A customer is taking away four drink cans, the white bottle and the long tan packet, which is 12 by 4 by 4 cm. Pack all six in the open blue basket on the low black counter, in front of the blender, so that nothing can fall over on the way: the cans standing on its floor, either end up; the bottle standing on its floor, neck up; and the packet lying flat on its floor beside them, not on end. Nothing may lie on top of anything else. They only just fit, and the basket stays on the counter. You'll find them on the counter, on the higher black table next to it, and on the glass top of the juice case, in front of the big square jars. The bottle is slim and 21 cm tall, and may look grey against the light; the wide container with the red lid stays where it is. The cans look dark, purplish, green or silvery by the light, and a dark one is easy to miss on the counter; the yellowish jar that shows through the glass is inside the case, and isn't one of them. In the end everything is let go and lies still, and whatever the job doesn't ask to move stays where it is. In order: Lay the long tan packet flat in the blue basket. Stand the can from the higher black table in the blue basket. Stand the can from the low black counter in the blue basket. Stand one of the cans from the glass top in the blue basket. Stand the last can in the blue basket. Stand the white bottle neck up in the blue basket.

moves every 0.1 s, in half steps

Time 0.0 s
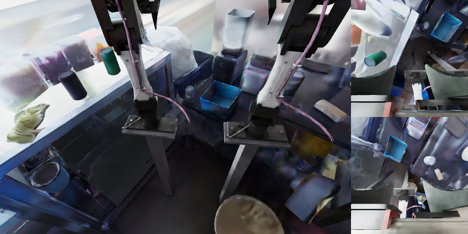C548 R589560413509586550598501480087 L463564433507592540598500482087

R504504499500506500491
R510508496499510501491
R523518492497522503495
R534522490498534504500
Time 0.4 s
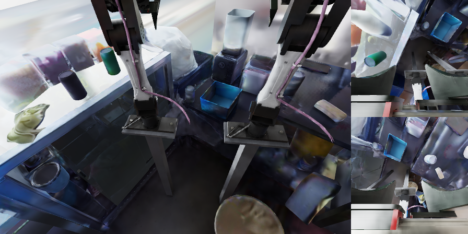C548 R590562413510587548597502476079 L463564433507592540598500482087

R546528484497546506500
R549528482497554506500
R552530479500558506500
R552532479501558504500
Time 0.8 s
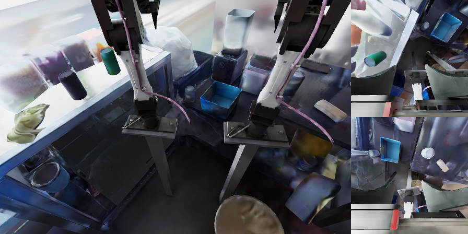C548 R598569411518589541588505453079 L463564433507592540598500482087

R552532476500560503500
R549526473500560503500
R550526475501560501500
R552528476501560501500
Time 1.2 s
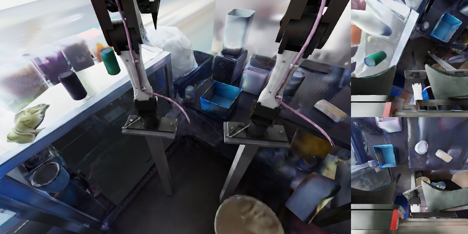C548 R605576408525591533571506430079 L463564433507592540598500482087

R550532475500560503500
R552534473500560503500
R553538475500560503500
R553542477499560501500
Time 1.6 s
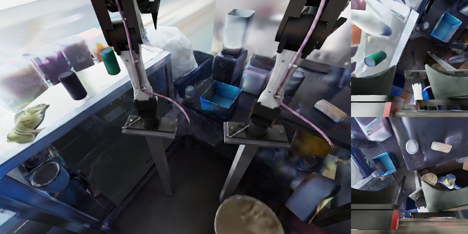C548 R613581405531592524549507413079 L463564433507592540598500482087

R553544477497560503500
R554546476497560503500
R556544475499562501500
R555544473499562501500
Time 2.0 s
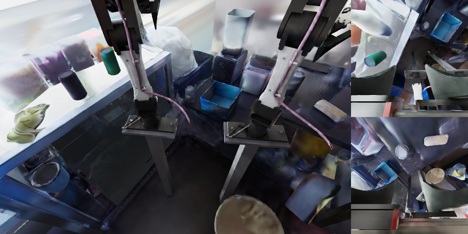C548 R621589402534593513522506403079 L463564433507592540598500482087

R553544472499560501500
R553546472499560501500
R553548472497560500500
R553548472497562500500
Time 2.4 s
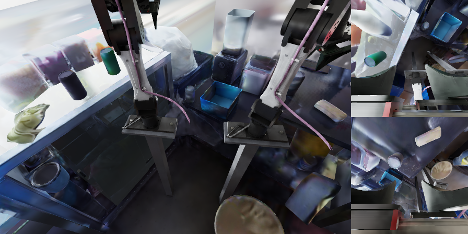C548 R628596398534594503494505400079 L463564433507592539598500482087

R553548469497562500500
R553548469499562499500
R553548469497562497500
R552548468497560497500
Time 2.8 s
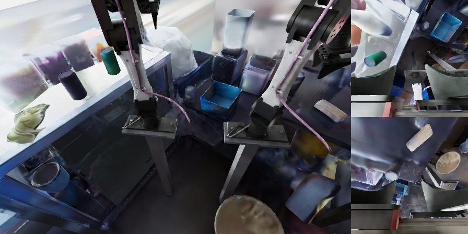C548 R636604394531595492466504406079 L463564433507592539598500482087

R552550468497560497500
R552550465497562497500
R550552466497562497500
R549552465497562497500
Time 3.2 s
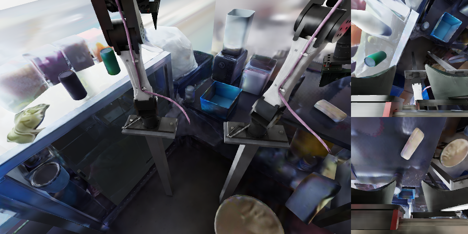C548 R643612390526595483440502420079 L463564433507592539598500482087

R549552465499562496500
R550552466497562494500
R546548467497558494500
R542542471497552494500
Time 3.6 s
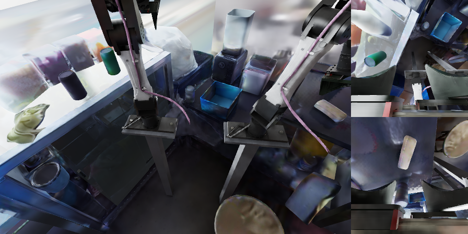C548 R649621386519595476421500439079 L463564433507592539598500482087

R540532476497544491500
R537524481499538490500
R536518483497534491500
R532514484497530491500
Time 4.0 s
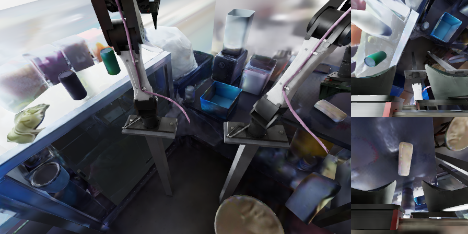C548 R651627383514595473412500453079 L463564433507592539598500482087

R530512485497526491500
R532506487497522491500
R534506487497522491500
R534506487497522491500
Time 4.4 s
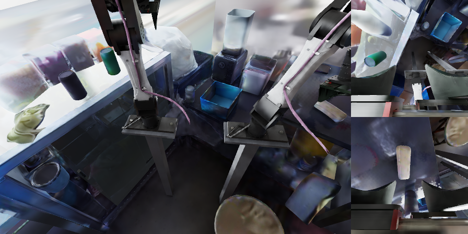C548 R653629382511595471408499462079 L463564433507592539598500482087

R531502490499518490500
R529496492497512489500
R527494494497508489500
R524494494497508491500
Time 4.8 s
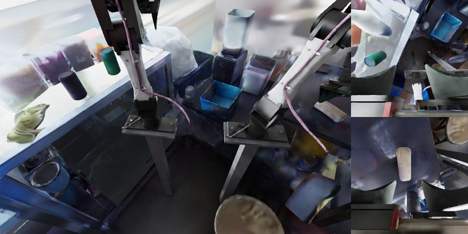C548 R654630382511595471406500466079 L463564433507592539598500482087

R523494492497506491500
R523494492496506493500
R520494492497504494500
R514496495
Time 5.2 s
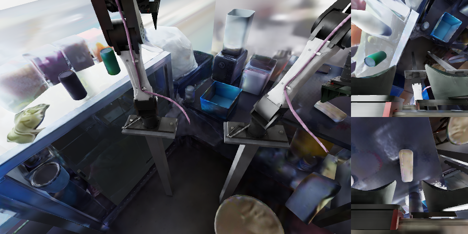C548 R656630381512595470405502468079 L463564433507592539598500482087

R506498497
hold
hold
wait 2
R507512496
